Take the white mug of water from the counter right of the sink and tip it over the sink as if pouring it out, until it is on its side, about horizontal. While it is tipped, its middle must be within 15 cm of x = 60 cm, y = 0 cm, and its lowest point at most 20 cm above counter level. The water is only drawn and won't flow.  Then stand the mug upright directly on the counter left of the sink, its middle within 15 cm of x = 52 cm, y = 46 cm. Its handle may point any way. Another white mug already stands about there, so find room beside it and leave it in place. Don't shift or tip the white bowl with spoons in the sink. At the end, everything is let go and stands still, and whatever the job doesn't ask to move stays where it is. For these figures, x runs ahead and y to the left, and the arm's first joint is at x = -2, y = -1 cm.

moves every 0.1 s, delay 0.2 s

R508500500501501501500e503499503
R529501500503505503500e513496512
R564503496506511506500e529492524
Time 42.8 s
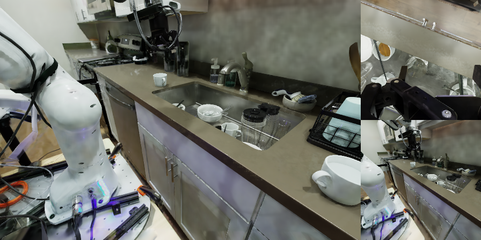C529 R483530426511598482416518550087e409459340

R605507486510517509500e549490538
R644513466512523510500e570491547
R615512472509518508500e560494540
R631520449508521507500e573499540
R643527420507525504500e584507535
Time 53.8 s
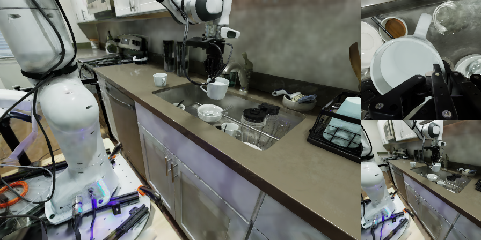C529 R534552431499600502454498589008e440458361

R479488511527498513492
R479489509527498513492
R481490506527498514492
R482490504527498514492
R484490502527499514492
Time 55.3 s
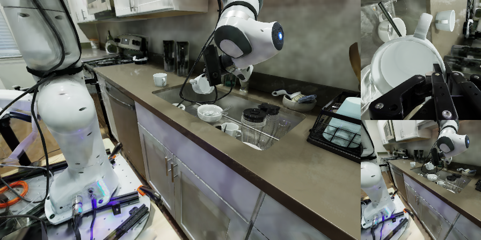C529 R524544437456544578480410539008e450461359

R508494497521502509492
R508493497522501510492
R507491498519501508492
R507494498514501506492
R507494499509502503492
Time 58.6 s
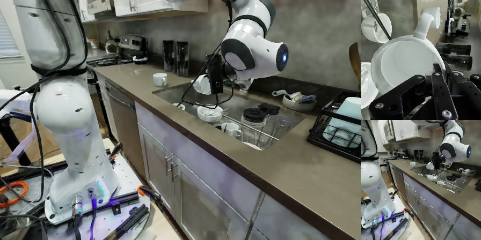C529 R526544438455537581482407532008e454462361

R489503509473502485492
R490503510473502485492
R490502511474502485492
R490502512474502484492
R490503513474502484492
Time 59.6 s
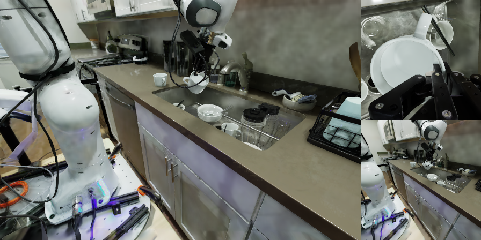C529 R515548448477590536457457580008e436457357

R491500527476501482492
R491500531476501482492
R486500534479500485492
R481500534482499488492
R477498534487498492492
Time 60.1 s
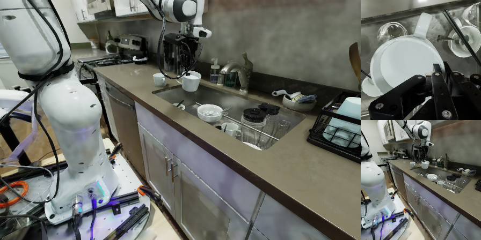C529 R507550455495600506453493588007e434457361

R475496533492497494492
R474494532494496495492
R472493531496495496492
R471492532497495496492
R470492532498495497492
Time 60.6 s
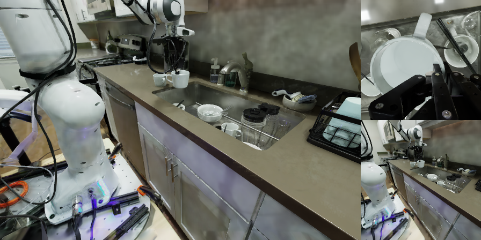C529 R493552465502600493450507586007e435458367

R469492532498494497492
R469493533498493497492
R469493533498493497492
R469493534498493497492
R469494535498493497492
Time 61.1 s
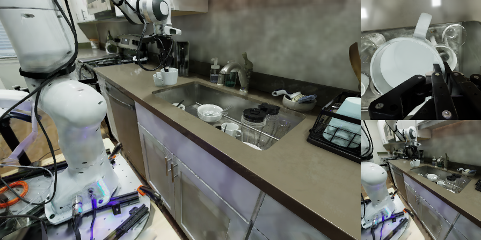C529 R477551476503600493444508583007e433459371

R469494536498493497492
R469494537498493497492
R469494539499493497492
R470494539499493497492
R470495540499493498492
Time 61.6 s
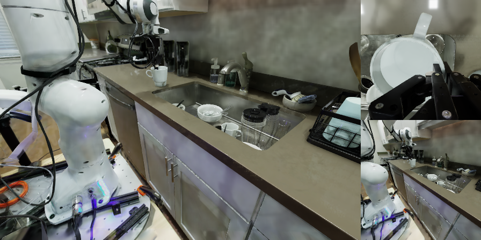C529 R464550485504600493438508578007e433460375

R470495541498493498492
R470495542498493498492
R471496544499494497492
R471497545499494497492
R471497545499494497492
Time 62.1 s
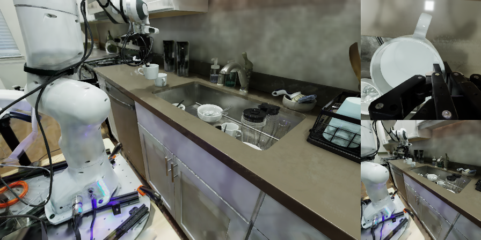C529 R450550497505600493432508573007e434463383

R470497545499495498492
R470498546499495498492
R470498546499496498492
R471504546499497497492
R472510547500498497492
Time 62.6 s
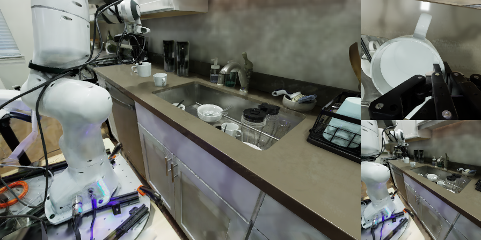C529 R436549509505600493427509568007e434469394

R473514546
R479525539
R485531532
R493527524
R499526519
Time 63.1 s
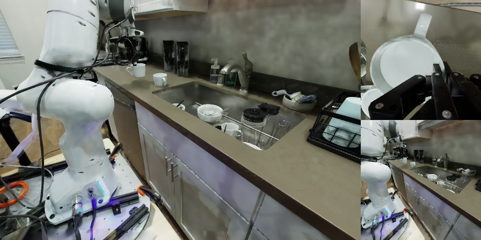C529 R425555521506600493426509566007e433477406

R502522516
R503520514502499497492
R503519513502499497492
R503515511502499497492
R504514510502499497492
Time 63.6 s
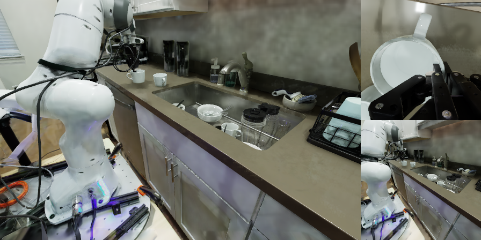C529 R423564523505599491426510566007e433482411

R504512509502499496492
R504512508502499496492
R504513508503499496492
R504513508503499496492
R504512507502499496492
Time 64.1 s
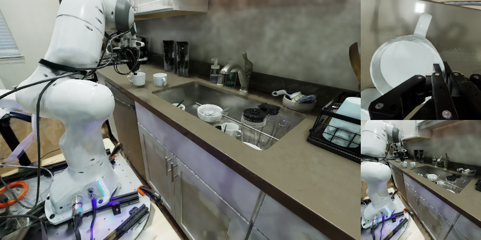C529 R423568524504599491426509566007e434484412

R504509506502499496492
R504506507502500496492
R504504507502500496492
R504504507502499496492
R504504507502499496492
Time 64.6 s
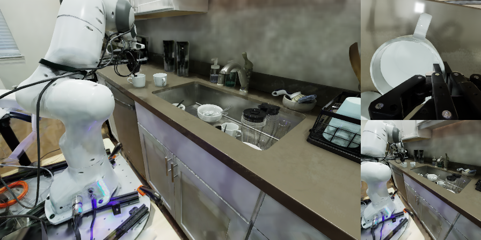C529 R423571524504599491426509566007e434484412

R504504507502499496492
R503503506502499497492
R501502504
R500501503
hold
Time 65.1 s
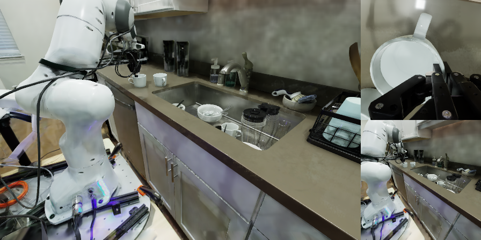C529 R424572525507599492426510566007e433485413

hold
hold
hold
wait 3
R500501500500500500528
R500501500500500500528
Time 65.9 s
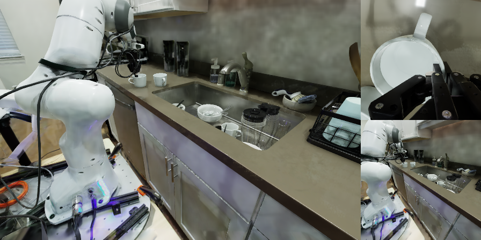C529 R424572526508599493426510566007e433485413

R500501499500500500527
R499501499499500500517
R499501499499500500507
hold
hold
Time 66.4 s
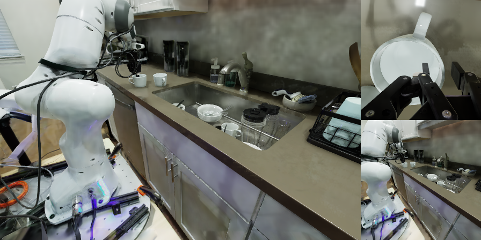C529 R424572526508599493426510566036e433485413

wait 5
R499487500
R498474501
R496453504
R494438505
R493432505
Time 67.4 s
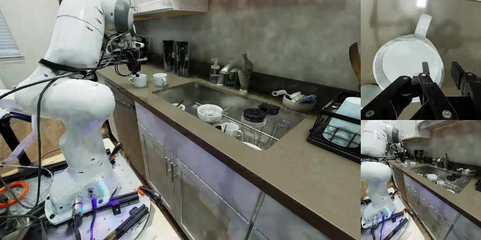C529 R424568526508599492426511566036e432485413

R493433504
R495455503
R497476503
R499494503
R500502504500498502500
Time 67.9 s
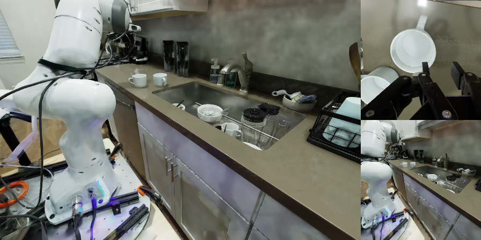C529 R422546527509599493427512567036e429485413

R500504503
R499502502
R498498501
R498496500
R498497500
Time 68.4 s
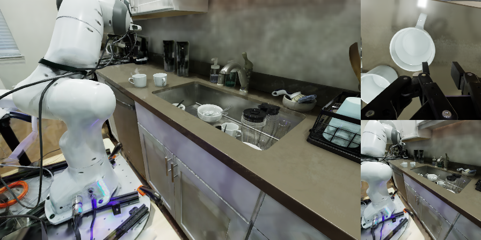C529 R422546528508599492426511566036e429486415

R499498499
hold
hold
hold
hold
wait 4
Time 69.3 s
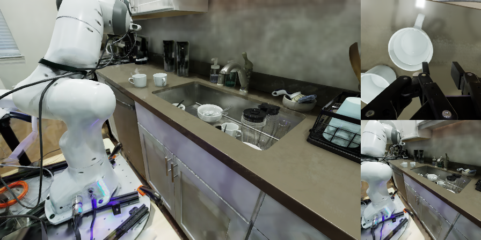C529 R422545528508599493426510566036e429486415

R501502498
R500502499
hold
hold
hold
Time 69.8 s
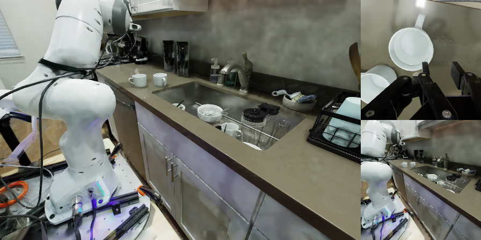C529 R422546528508599493426511566036e429486414

hold
hold
hold
hold
hold
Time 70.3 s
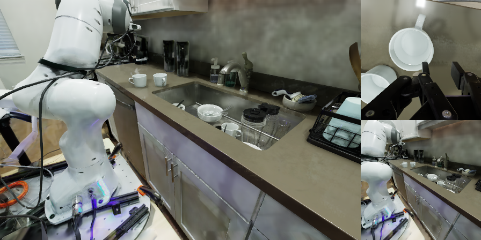C529 R422546528508599493425511566036e429486414

hold
hold
hold
hold
hold
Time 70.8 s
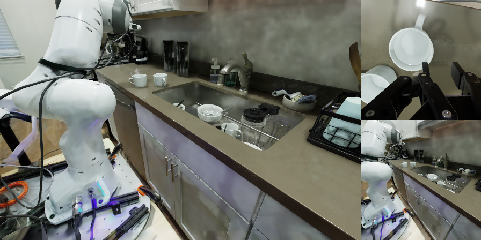C529 R422546528508599493426511566036e429486414

hold
hold
hold
hold
hold
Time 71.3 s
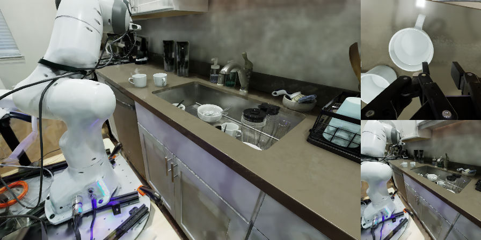C529 R422546528508599493426511566036e429486414

done
